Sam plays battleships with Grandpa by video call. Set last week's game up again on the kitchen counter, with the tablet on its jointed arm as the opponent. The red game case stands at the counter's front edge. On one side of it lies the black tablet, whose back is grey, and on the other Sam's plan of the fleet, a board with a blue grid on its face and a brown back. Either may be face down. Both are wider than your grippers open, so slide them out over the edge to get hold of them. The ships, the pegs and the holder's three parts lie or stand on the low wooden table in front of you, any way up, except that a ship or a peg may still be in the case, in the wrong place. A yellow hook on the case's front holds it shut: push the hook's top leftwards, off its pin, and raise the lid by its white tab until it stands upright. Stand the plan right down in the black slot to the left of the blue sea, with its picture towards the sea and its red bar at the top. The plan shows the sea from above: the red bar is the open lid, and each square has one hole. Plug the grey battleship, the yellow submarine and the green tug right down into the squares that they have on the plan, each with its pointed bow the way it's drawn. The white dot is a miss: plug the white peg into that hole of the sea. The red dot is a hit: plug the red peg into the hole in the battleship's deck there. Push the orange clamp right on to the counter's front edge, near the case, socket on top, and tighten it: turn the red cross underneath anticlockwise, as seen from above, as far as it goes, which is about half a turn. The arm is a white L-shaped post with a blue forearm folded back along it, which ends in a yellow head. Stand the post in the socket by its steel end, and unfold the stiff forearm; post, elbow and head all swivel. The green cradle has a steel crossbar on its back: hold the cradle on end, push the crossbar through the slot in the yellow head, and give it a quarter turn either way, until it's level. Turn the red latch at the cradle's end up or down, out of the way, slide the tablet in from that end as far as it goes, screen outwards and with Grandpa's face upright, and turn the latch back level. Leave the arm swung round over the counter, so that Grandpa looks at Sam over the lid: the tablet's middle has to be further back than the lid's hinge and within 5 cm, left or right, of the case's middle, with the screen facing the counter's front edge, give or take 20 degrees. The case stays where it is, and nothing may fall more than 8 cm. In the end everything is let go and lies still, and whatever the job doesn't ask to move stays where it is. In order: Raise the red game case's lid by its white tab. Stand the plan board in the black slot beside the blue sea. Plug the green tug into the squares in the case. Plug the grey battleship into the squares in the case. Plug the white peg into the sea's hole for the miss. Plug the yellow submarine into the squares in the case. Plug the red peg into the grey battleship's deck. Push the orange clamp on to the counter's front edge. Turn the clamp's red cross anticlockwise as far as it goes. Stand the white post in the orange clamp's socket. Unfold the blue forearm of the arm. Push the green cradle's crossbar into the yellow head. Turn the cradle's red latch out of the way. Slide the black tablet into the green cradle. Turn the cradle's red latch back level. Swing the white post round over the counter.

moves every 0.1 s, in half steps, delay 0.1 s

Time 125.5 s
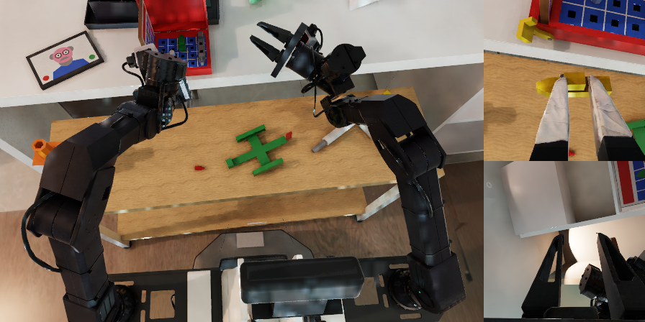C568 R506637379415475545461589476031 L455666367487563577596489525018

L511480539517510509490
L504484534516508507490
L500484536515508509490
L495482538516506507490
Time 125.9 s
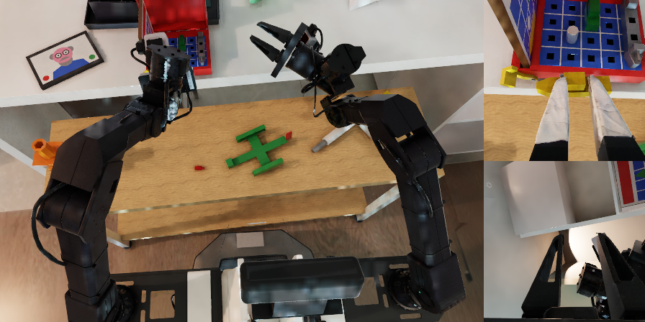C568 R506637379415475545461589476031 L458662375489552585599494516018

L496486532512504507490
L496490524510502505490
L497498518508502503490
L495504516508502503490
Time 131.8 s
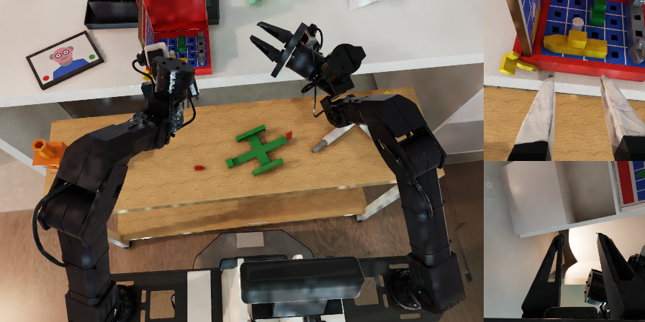C568 R506637379415475545461589476031 L458666371484551585596489524038

L508536472479480481500
L508536472479480481500
L508536474479478479500
L508538474477478478500
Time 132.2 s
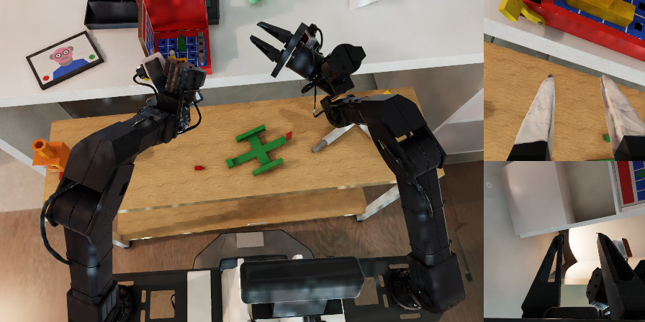C568 R506637379415475545461589476031 L459674365481565574588479542038

L508538474477478478500
L508538474479478479500
L508538474479480479500
L508538472477480478500
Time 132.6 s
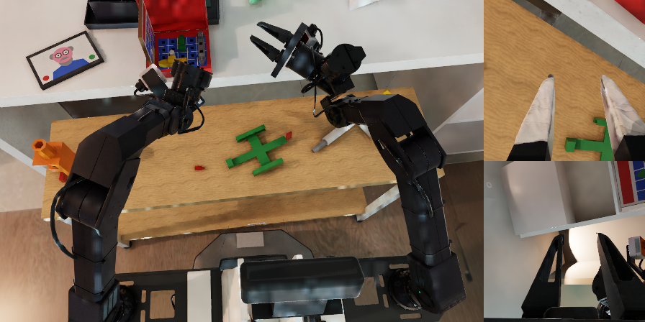C568 R506637379415475545461589476031 L460681360482578560576473559038

L508538472477478478500
L506538474479478479500
L504538474479478479500
L502538474479476479500
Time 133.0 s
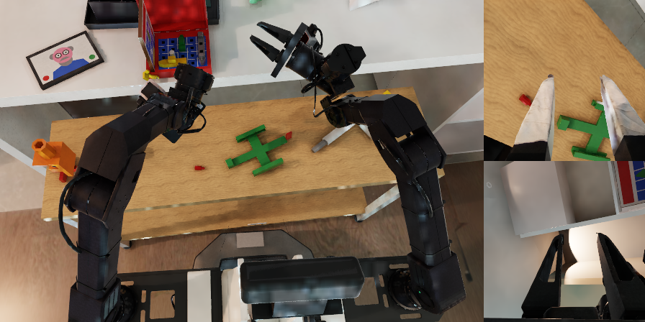C568 R506637379415475545461589476031 L462689354487589545561472574038

L504538474479476479500
L504538474477478478500
L504540474477478478500
L502538476479476479500
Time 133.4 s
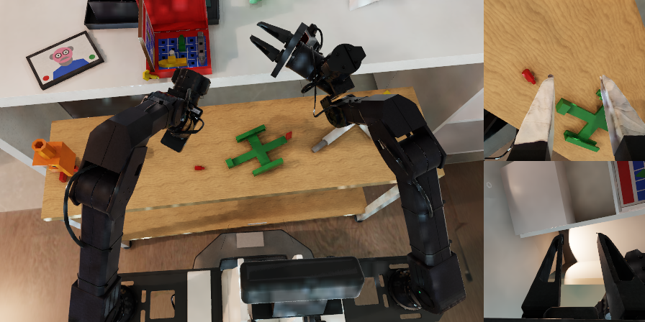C568 R506637379415475545461589476031 L464697348496596529544476586038

L504540474479476479500
L502540472477476478500
L502542470477478478500
L499526482487486487500
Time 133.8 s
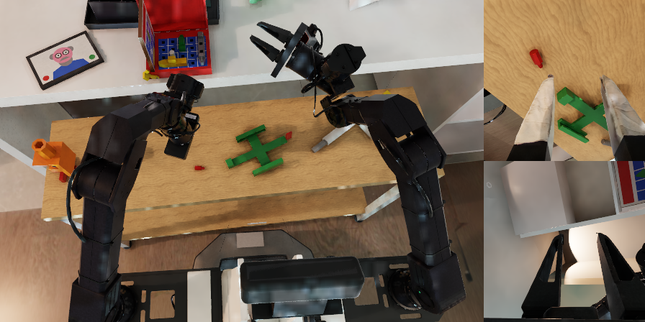C568 R506637379415475545461589476031 L466704343508598515525483595038

L499522484489488489500
L503520486489486485500
L501522486487486485500
L499516492493490491500
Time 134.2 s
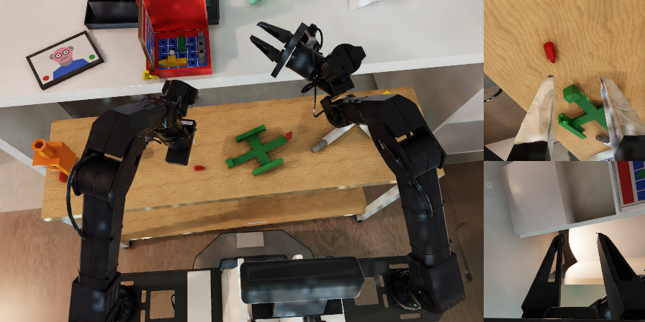C568 R506637379415475545461589476031 L466709339517598507515490598038

L501514492494492494500
L503512492494492494500
L501512492492492493500
L499512492493492491500
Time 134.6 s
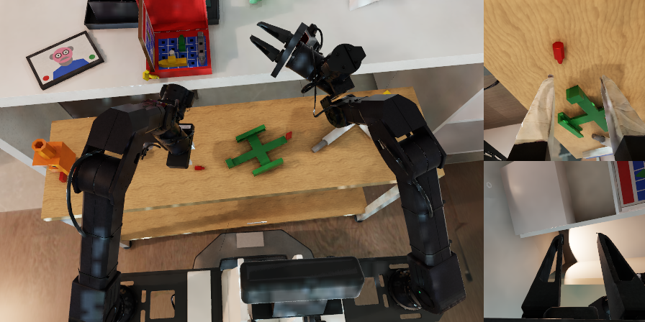C568 R506637379415475545461589476031 L467711337521598504509494599038

L501514492493492491500
L501514492494492494500
L500508496496496496500
hold
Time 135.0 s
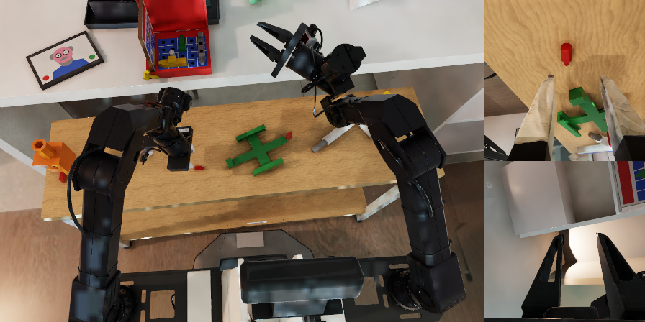C568 R506637379415475545461589476031 L467714336525597500504499600038

hold
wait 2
L504516498
L508534495
L511540493
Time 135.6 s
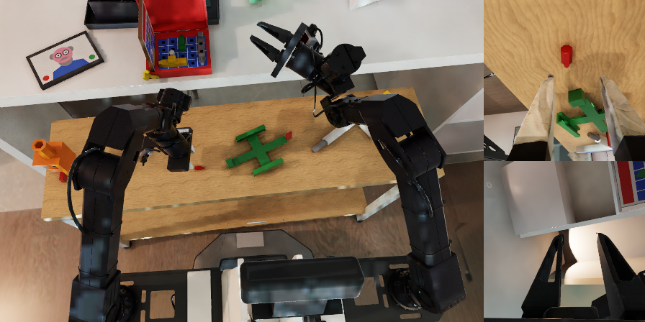C568 R506637379415475545461589476031 L467715336526596501503498600038

L513538491498500500500
L512532495
L510530497
L506520498500500500462
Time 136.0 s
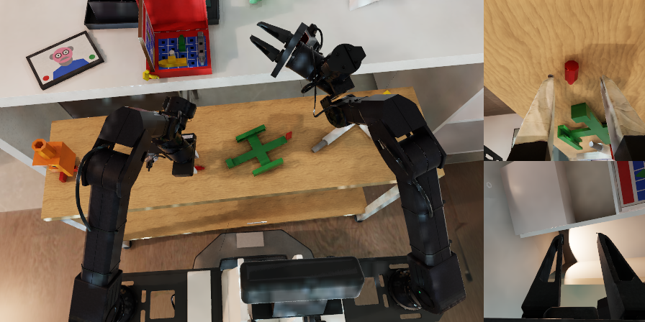C568 R506637379415475545461589476031 L469722335526596500503499600038

L504508498500500500462
L502500500500500500476
L502500500502500500489
L502500500502500500489
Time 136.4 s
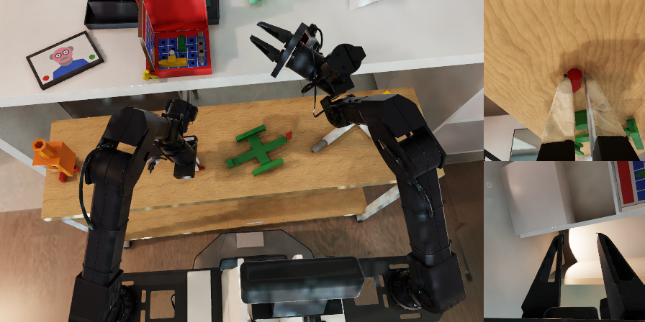C568 R506637379415475545461589476031 L469724335526596500502499600012

L502500500500500500489
L502488500
L502476500
L502456502
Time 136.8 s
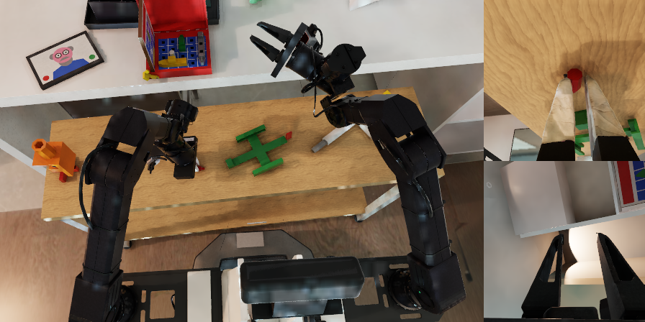C568 R506637379415475545461589476031 L469723334526597499502500600012

L502440504
L502456506
L502480506
L500496504
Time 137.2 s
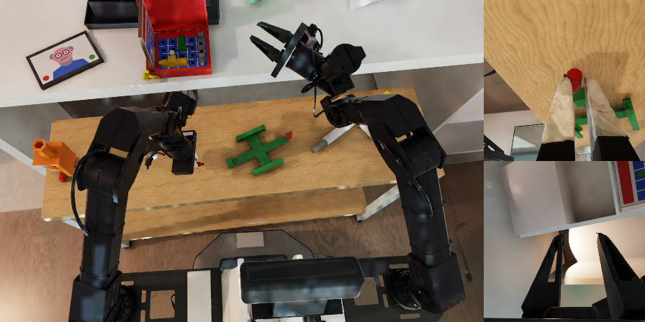C568 R506637379415475545461589476031 L470715334526596500502499600012

hold
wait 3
L497484508510512503490
L495468518520524507490
L496458524525526510490
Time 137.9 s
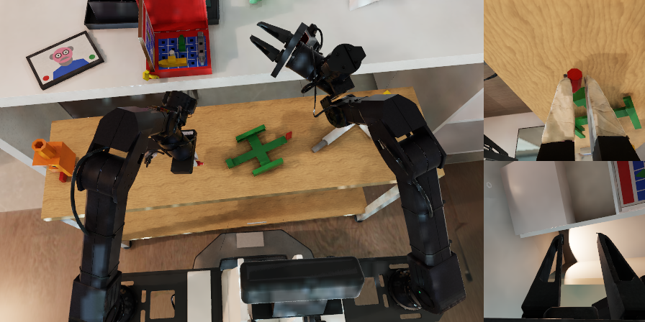C568 R506637379415475545461589476031 L469714335525597502508496600012

L498454528528526508490
L500456528527528510490
L498456528527526512490
L502456526527524512490
